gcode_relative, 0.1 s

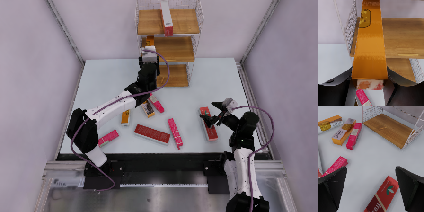R 239 -219 202, 71 71 -5, 71 -70 8, 87. L 442 61 321, 100 3 -5, 3 -100 2, 38. Camera -173 9 947, 50 1 -86, 0 -100 -2

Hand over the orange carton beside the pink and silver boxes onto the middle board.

T1 G91 G1 X0.0 Y0.0 Z0.0 A0.0 B0.0 C0.0 S87.1
T2 G91 G1 X18.8 Y0.4 Z-4.1 A-0.1 B0.0 C-0.1 S0.0
